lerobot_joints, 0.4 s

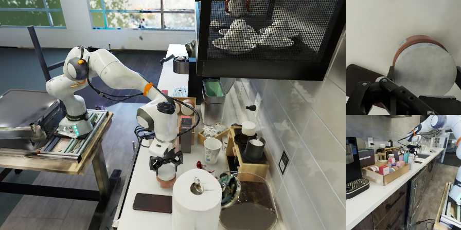R joints -32 42 -2 -77 1 120 32, 614 -406 78, -2 -1 -100, 92 39 -2, 84. Camera 729 -1108 862, -10 83 -55, 99 12 0
{"j1.pos": -31.7, "j2.pos": 42.0, "j3.pos": -2.1, "j4.pos": -77.0, "j5.pos": 0.9, "j6.pos": 119.6, "j7.pos": 31.9, "grip.pos": 96}

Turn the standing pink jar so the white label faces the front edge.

{"j1.pos": -30.5, "j2.pos": 49.0, "j3.pos": -3.2, "j4.pos": -65.8, "j5.pos": 2.9, "j6.pos": 115.8, "j7.pos": 41.7, "grip.pos": 51}
